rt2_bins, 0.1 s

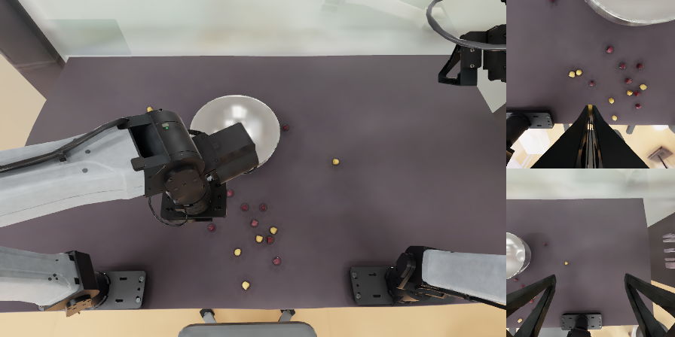R 279 -357 311, 47 0 -88, 0 -100 0, 98. L 128 86 120, 5 1 -100, 2 -100 -1, 6. Camera -33 -2 617, 45 -2 -89, -2 -100 1

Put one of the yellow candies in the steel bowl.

0 128 128 128 128 128 128 0 130 127 128 128 128 128 239
